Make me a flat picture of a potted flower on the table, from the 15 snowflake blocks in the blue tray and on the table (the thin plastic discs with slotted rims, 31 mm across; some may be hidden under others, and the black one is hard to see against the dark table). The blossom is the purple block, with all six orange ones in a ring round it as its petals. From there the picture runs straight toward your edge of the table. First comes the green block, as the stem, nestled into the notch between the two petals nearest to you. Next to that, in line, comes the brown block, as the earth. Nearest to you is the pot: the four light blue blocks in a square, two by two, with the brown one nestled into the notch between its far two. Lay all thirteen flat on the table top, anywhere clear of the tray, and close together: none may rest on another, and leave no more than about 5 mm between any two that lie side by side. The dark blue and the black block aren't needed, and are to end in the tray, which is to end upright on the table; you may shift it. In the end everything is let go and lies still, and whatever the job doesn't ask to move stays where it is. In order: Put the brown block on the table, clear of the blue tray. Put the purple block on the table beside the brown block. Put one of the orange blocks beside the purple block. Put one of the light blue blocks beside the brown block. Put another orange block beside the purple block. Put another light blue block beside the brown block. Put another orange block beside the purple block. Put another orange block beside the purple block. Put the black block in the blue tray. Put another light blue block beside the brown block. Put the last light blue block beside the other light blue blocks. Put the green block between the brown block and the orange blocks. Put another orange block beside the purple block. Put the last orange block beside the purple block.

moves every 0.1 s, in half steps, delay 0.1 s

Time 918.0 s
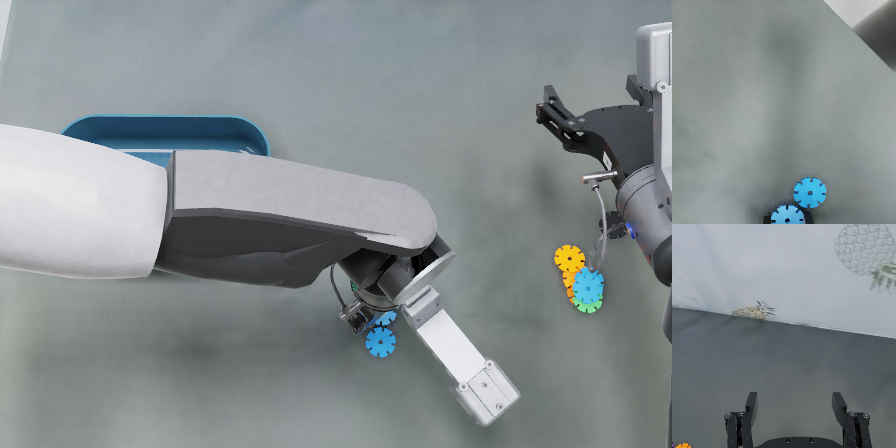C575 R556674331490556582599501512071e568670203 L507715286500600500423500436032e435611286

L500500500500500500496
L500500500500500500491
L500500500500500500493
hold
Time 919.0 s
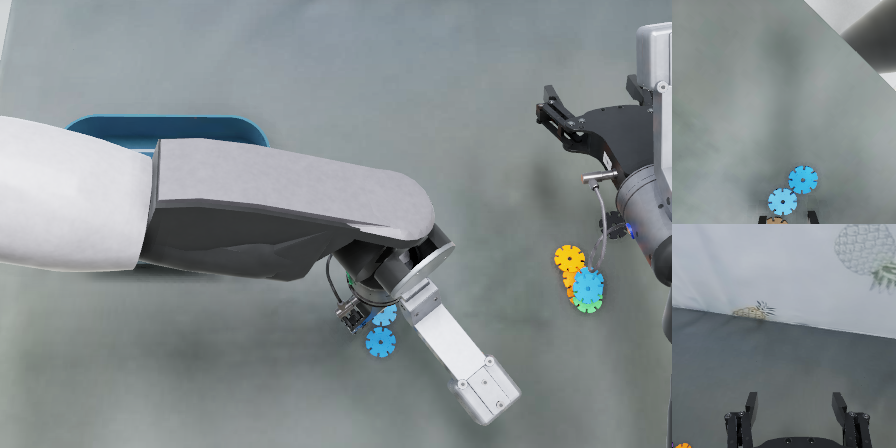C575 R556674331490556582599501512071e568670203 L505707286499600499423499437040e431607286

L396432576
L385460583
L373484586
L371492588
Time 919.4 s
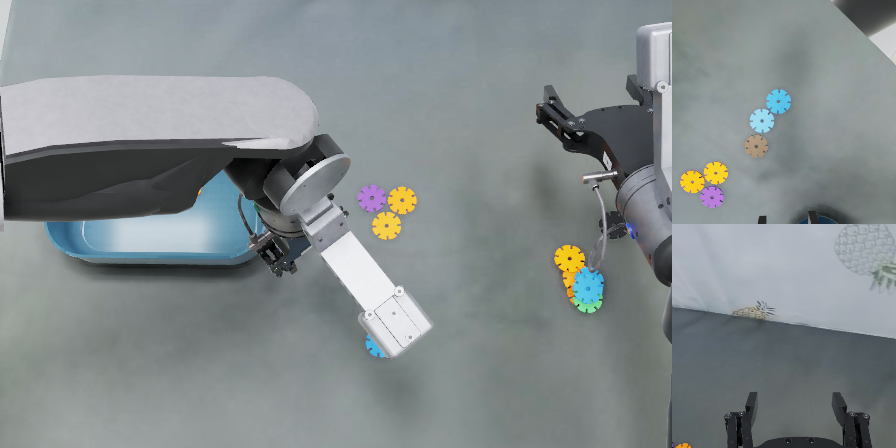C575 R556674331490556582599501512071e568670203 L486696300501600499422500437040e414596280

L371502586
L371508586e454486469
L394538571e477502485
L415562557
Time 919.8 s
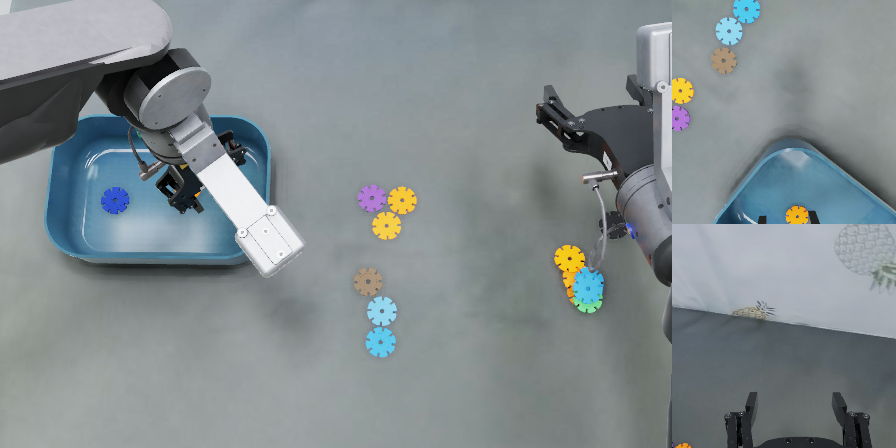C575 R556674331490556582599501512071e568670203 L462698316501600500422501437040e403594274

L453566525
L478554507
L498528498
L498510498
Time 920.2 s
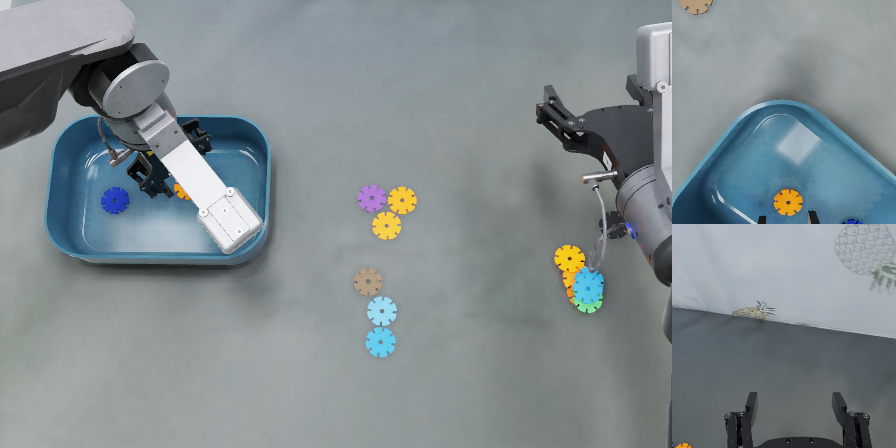C575 R556674331490556582599501512071e568670203 L453709322500600500423500436040e403598274

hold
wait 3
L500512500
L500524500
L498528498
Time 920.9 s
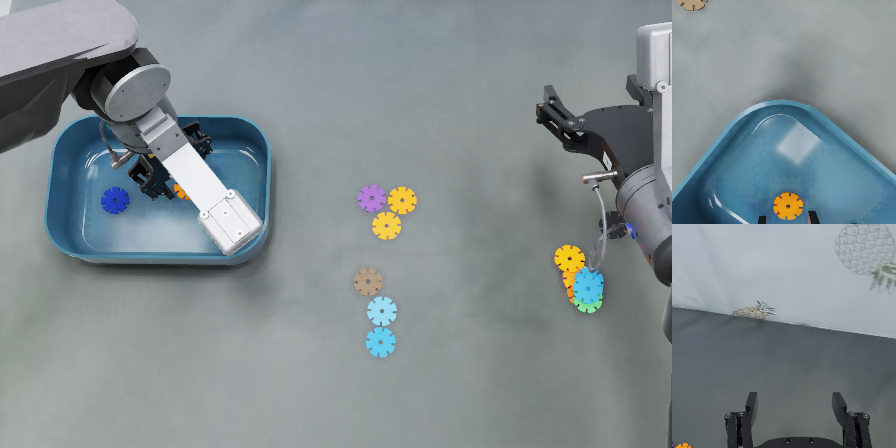C575 R556674331490556582599501512071e568670203 L453711322500600501423501436040e404599275

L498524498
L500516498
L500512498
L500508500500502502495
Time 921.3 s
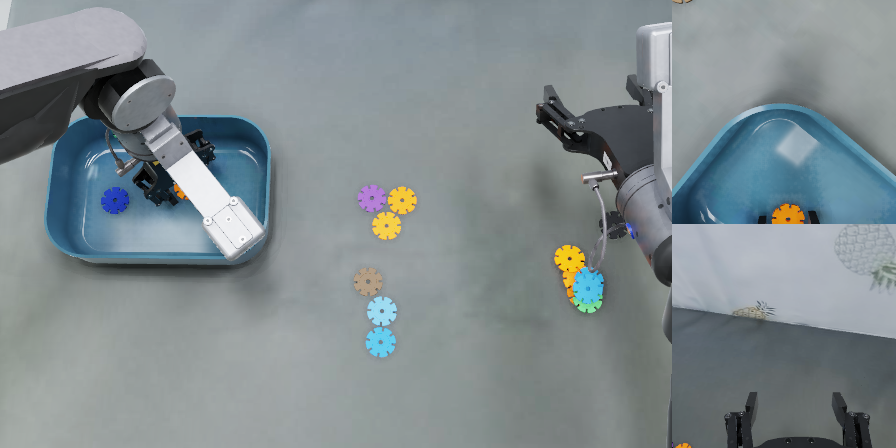C575 R556674331490556582599501512071e568670203 L453715321500600500423500436040e405601275

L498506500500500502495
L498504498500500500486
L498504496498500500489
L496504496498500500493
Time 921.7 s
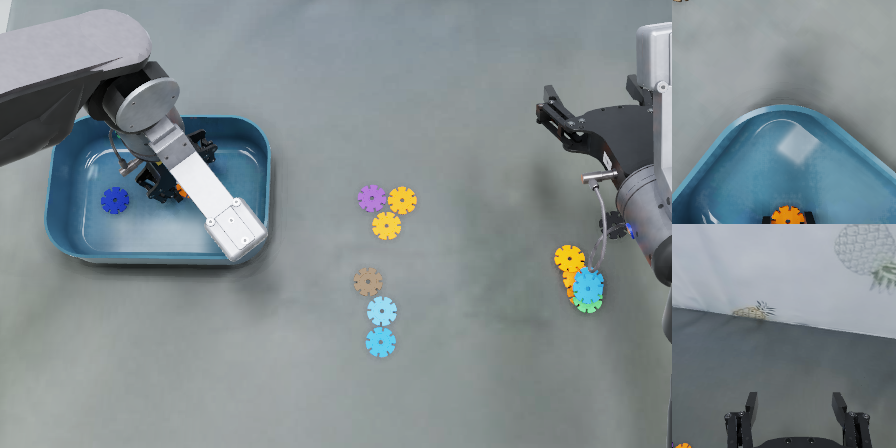C575 R556674331490556582599501512071e568670203 L454715322500600501423501436031e405602276

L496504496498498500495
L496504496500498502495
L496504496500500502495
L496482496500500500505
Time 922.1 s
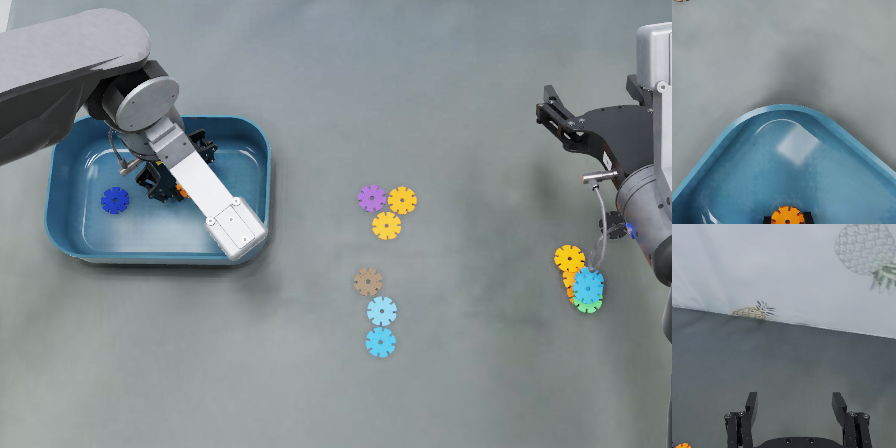C575 R556674331490556582599501512071e568670203 L454715322500600501423501436030e405601276

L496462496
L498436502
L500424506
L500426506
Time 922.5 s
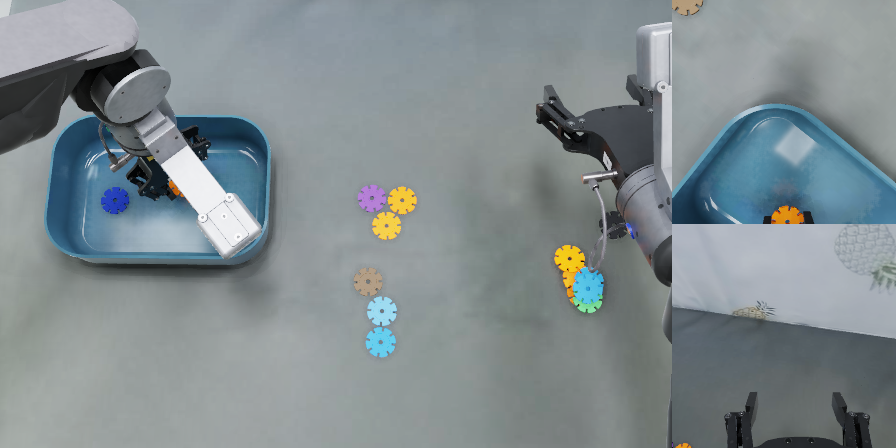C575 R556674331490556582599501512071e568670203 L453708321500600500423500436030e403598274

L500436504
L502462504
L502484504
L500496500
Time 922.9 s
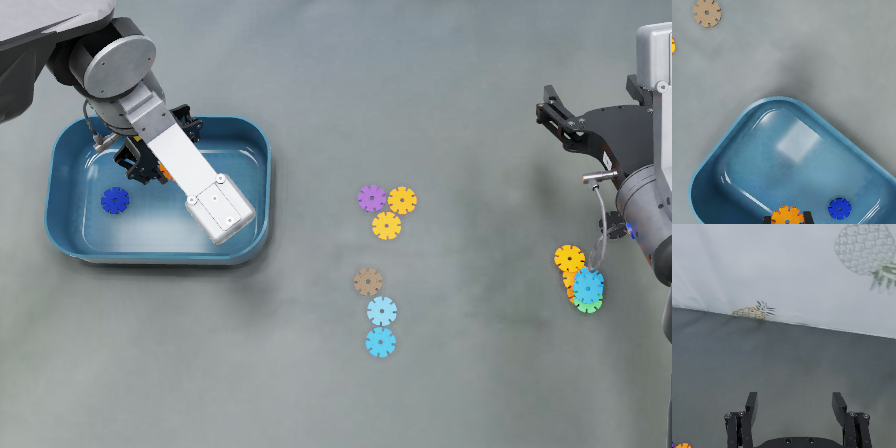C575 R556674331490556582599501512071e568670203 L453698321500600500423500436030e401593272

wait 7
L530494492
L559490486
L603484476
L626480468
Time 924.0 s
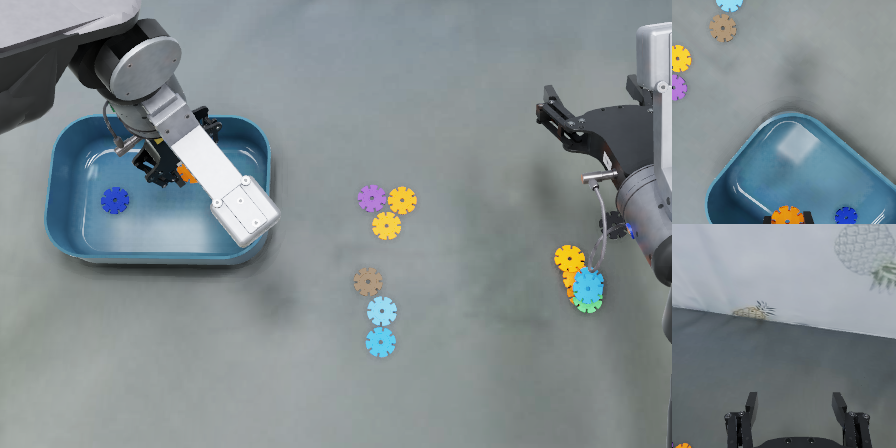C575 R556674331490556582599501512071e568670203 L461696320500600501424500435030e404593274

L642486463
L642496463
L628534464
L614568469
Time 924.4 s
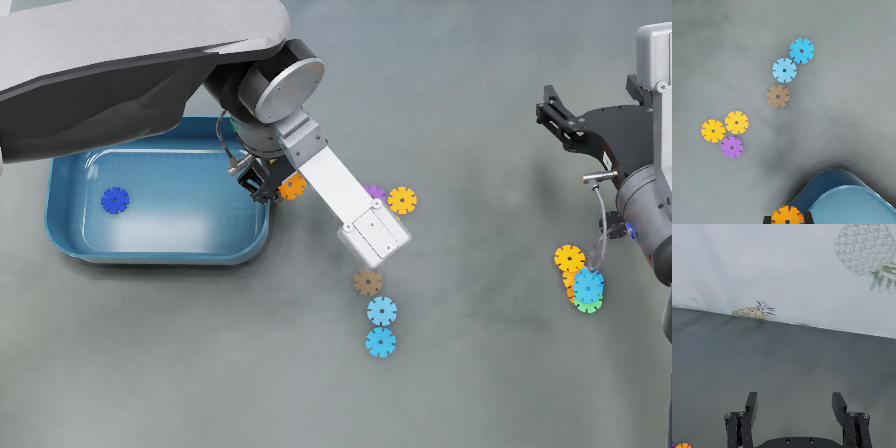C575 R556674331490556582599501512071e568670203 L487694314500600501424501435030e419594282

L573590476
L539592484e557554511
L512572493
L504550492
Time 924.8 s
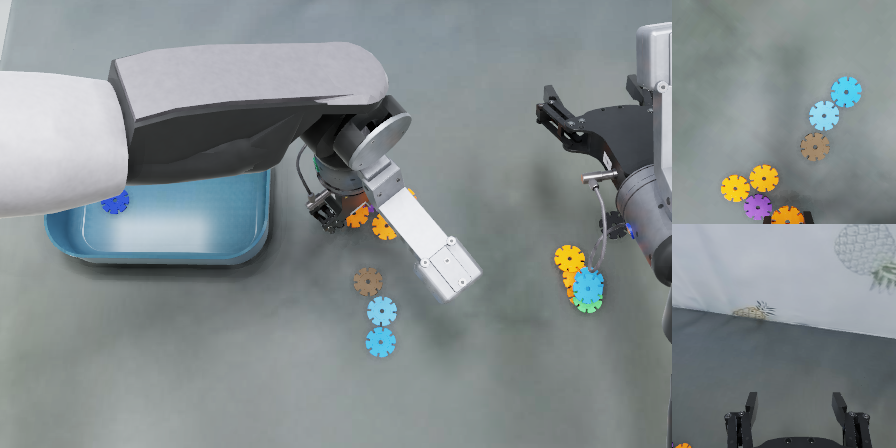C575 R556674331490556582599501512071e568670203 L500709310501600501423501436030e432603286

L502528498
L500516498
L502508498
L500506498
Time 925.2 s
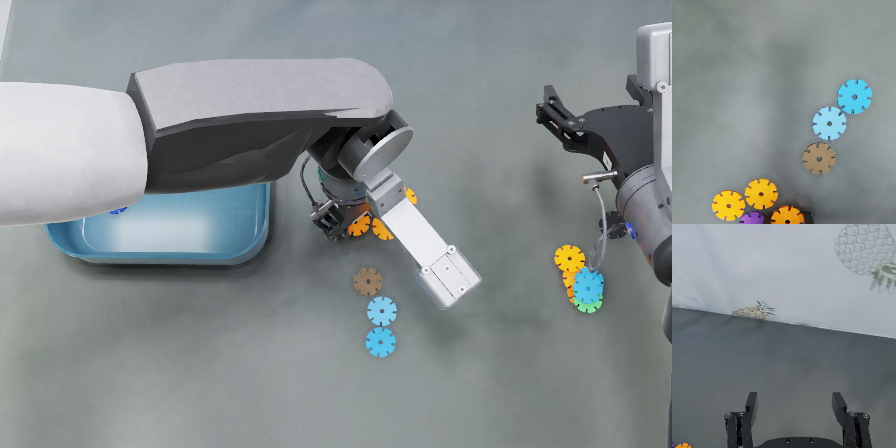C575 R556674331490556582599501512071e568670203 L500714310500600500423501436030e434606286

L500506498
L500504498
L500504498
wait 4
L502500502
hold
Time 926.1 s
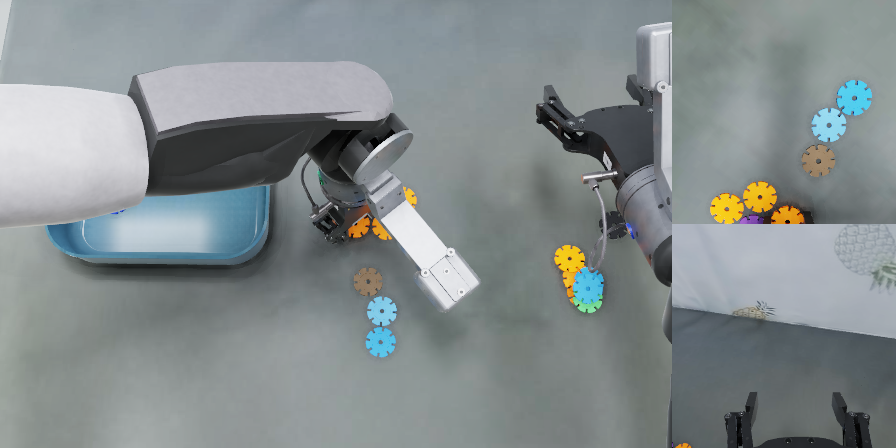C575 R556674331490556582599501512071e568670203 L501715310500600501423500436030e434606286

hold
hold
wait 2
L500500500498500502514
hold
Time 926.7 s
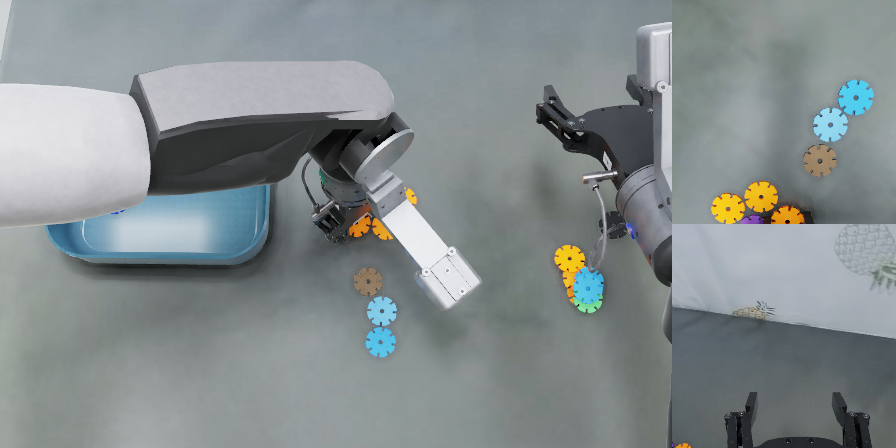C575 R556674331490556582599501512071e568670203 L501715310500600500423500436032e434606287

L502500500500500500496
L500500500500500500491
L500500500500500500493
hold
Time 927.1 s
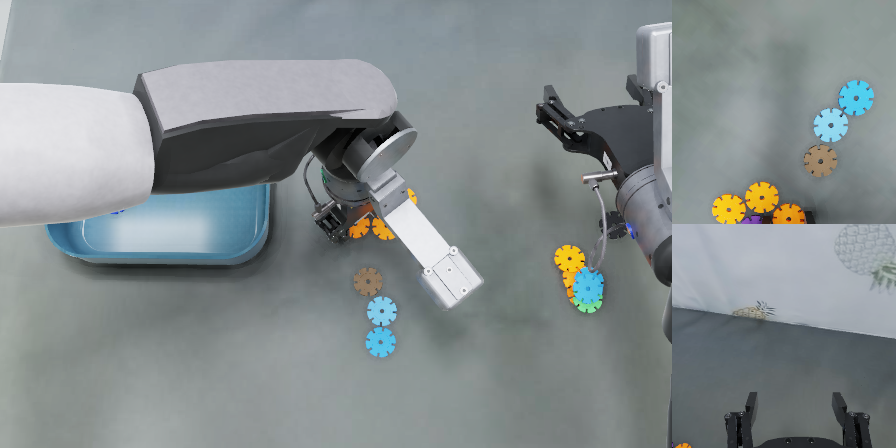C575 R556674331490556582599501512071e568670203 L501715310500600500423500436032e434606287

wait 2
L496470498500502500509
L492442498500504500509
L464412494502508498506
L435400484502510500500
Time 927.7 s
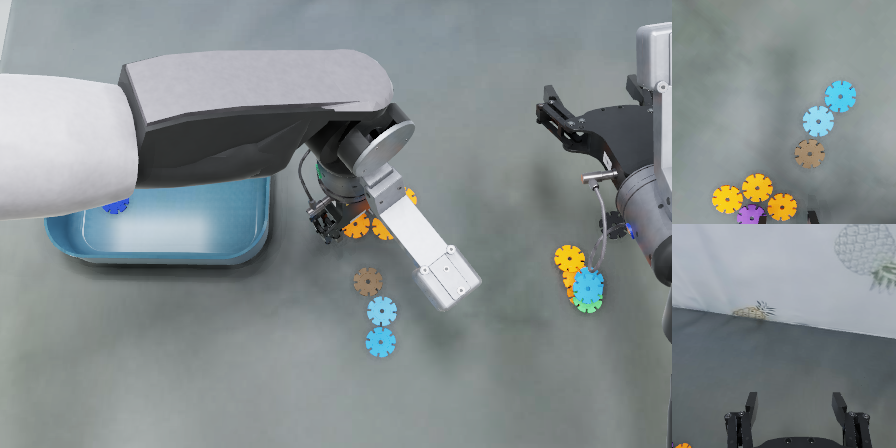C575 R556674331490556582599501512071e568670203 L499708309499600499421499438040e430602286

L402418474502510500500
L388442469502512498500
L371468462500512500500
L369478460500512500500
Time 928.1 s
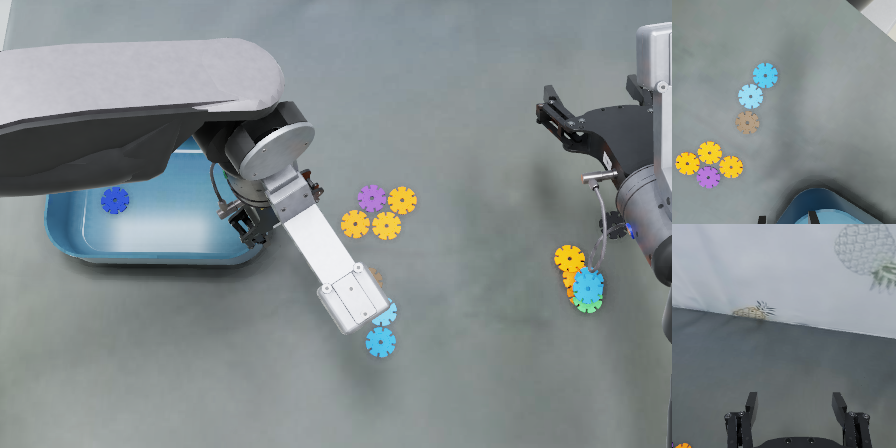C575 R556674331490556582599501512071e568670203 L479694303500600500417500445040e411591278

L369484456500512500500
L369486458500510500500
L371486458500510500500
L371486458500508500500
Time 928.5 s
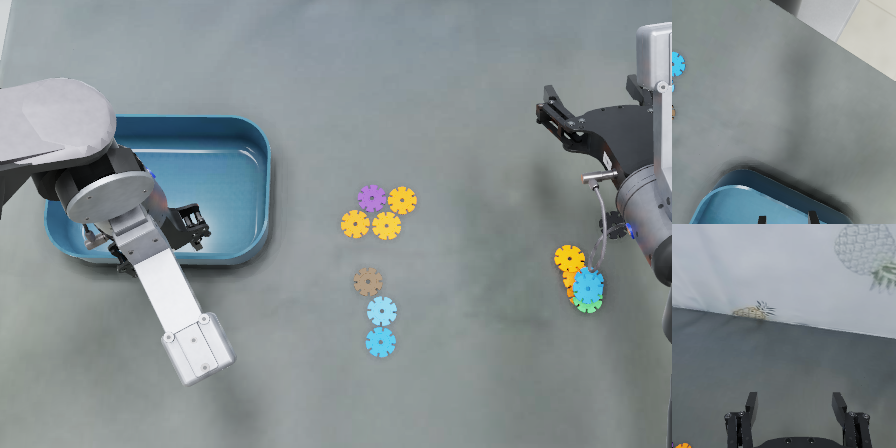C575 R556674331490556582599501512071e568670203 L453691294499600500411499453040e390588260

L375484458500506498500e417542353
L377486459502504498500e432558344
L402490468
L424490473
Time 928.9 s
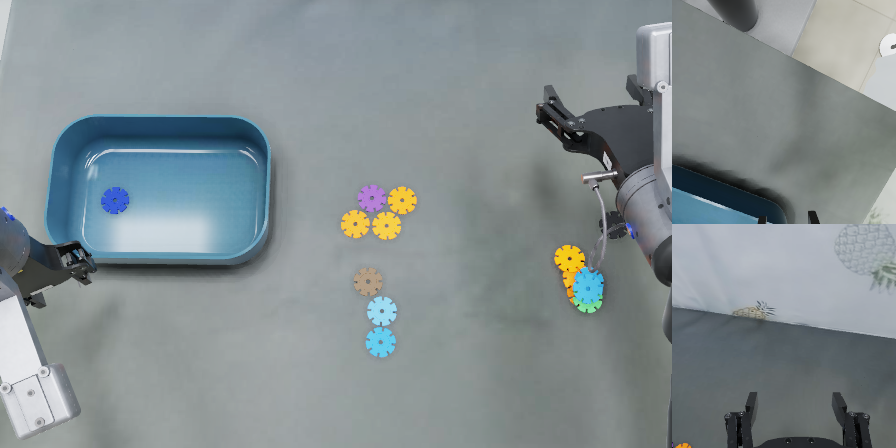C575 R556674331490556582599501512071e568670203 L428689286499600500409499459040e375594234

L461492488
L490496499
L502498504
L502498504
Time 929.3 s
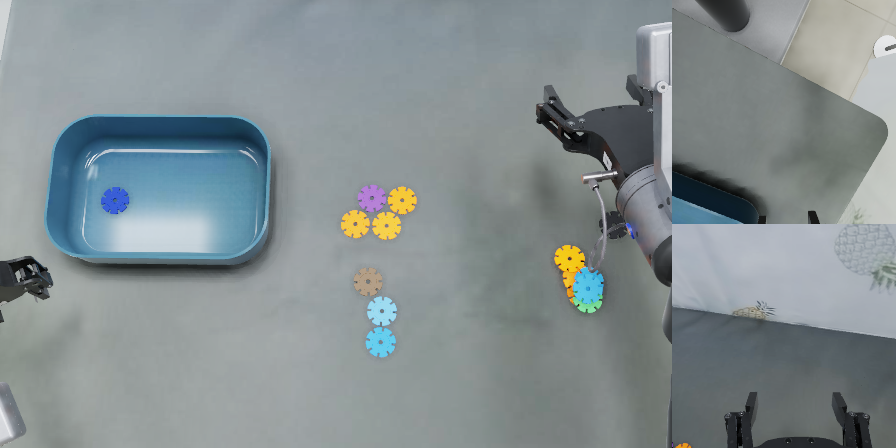C575 R556674331490556582599501512071e569670203 L420688283499600500409499458040e373598223

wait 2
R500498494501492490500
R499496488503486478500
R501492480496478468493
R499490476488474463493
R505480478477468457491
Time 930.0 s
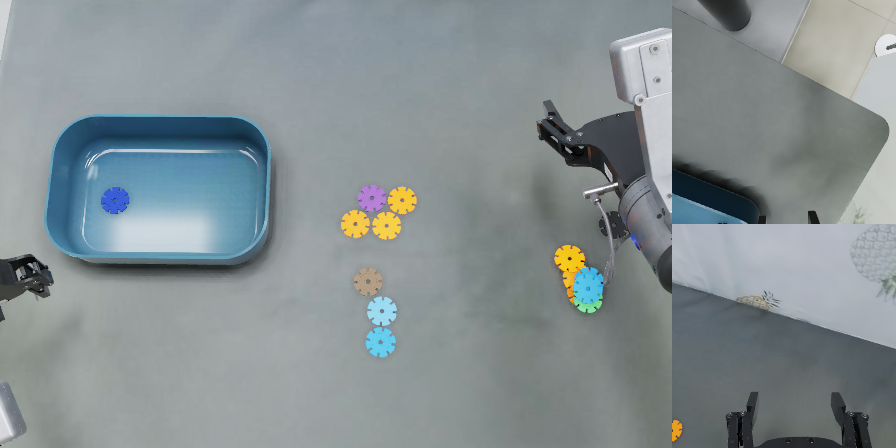C575 R556673327489559580596486523067e580666205 L420688284500600500409500458040e373598223

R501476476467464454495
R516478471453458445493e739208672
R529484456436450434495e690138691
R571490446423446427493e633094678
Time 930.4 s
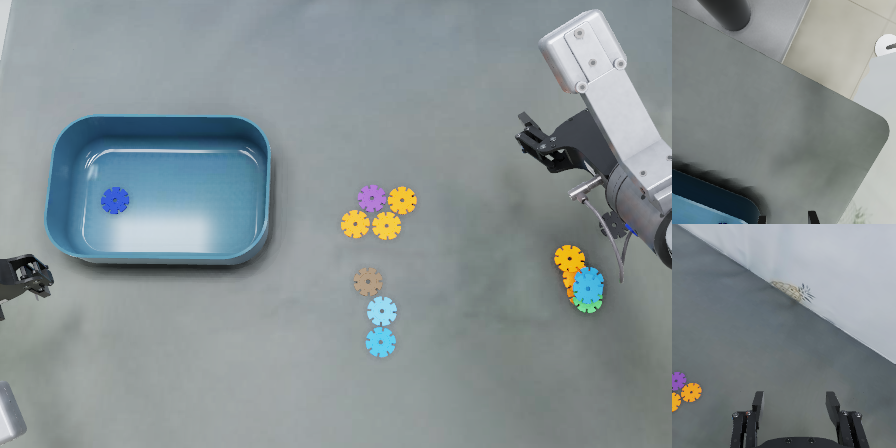C575 R544669325480570569584477549058e605649221 L420688284500600500409500458040e373598223

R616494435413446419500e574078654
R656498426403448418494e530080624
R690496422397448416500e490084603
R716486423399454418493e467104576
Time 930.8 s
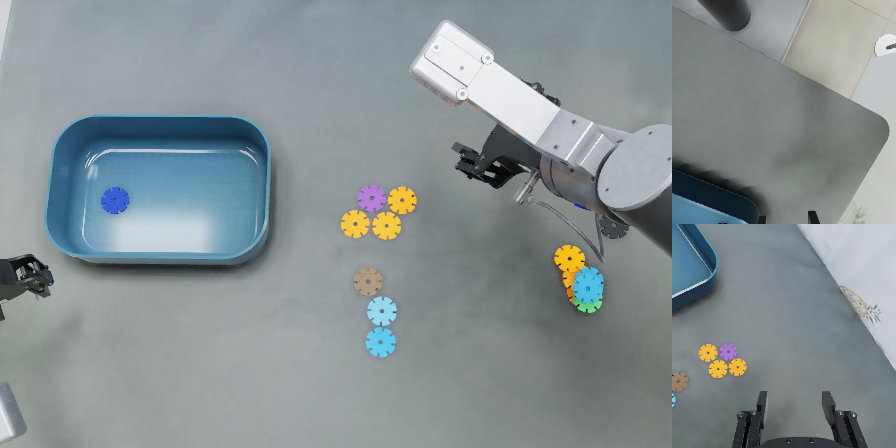C575 R529671319472584547557475579051e613623244 L420688284500600500409500458040e373598223

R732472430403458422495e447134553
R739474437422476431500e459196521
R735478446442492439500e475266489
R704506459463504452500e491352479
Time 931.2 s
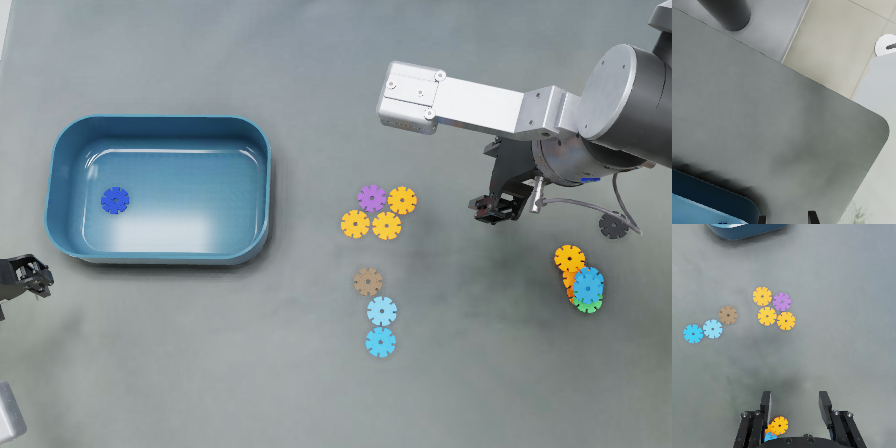C575 R535677308483598512530494595046e611596256 L420688284500600500409500458040e373598223

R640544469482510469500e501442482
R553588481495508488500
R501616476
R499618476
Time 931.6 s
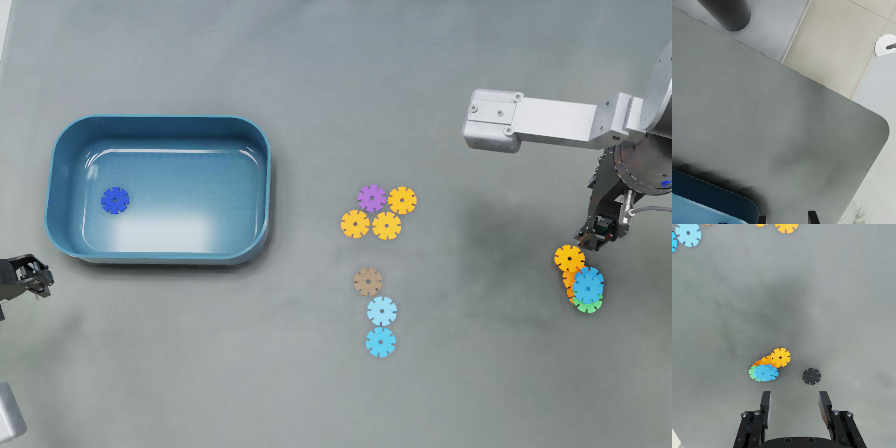C575 R557688303501600501533498594046e610585255 L420688284500600500409500458040e373598223

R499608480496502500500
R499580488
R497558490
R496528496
